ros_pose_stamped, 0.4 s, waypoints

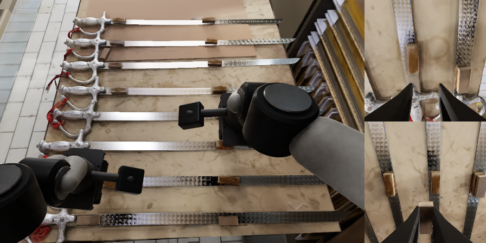R 504 -136 104, 2 2 -100, 100 -4 2, 15. L 406 141 70, 0 0 -100, -100 7 0, 30. Camera 313 -33 552, 45 0 -89, 0 -100 0
right_pose: {position: {x: 0.5041, y: -0.1358, z: 0.1037}, orientation: {x: 0.720, y: 0.694, z: 0.012, w: 0.002}}
right_gripper: {position: 0.0146}
left_pose: {position: {x: 0.4056, y: 0.1413, z: 0.0696}, orientation: {x: 0.683, y: -0.731, z: -0.001, w: 0.001}}
left_gripper: {position: 0.0301}

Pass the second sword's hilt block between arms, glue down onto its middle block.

right_pose: {position: {x: 0.5041, y: -0.1349, z: 0.0988}, orientation: {x: 0.719, y: 0.695, z: 0.011, w: 0.000}}
right_gripper: {position: 0.0093}
left_pose: {position: {x: 0.4082, y: 0.1417, z: 0.0668}, orientation: {x: 0.682, y: -0.732, z: 0.001, w: 0.000}}
left_gripper: {position: 0.0308}
